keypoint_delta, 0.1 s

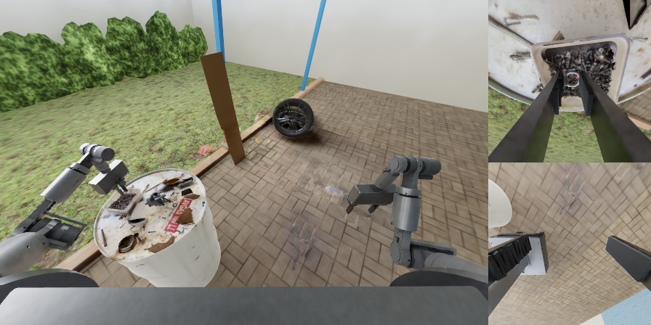R 541 696 411, 3 100 -1, 100 -3 0, 96. L -669 750 560, 0 100 1, -21 1 -98, 19. Base. Camera 850, 0 69 73, 100 0 0

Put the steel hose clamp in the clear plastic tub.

R500500500 L488519508502499511497500488 B500500500
